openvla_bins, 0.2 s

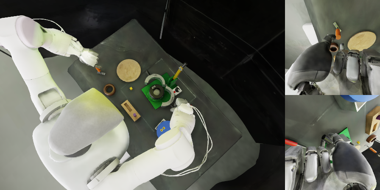R 210 85 1070, -20 36 91, -66 63 -40, 22, tips -48 -80 197, -44 -108 196, -27 -77 97, -7 -79 92, 11 -87 82. L -314 -200 1058, 3 4 100, 99 15 -4, 32, tips -49 73 196, -49 114 195, -27 78 99, -5 79 94, 13 85 84. Camera 1119, -2 -24 -97

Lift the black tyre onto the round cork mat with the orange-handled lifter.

128 128 128 128 128 128 65 128 128 128 128 128 128 128 128 128 128 128 128 128 128 128 128 131 139 128 128 128 89 128 128 128 128 128 128 128 128 128 128 128 128 128 128 128
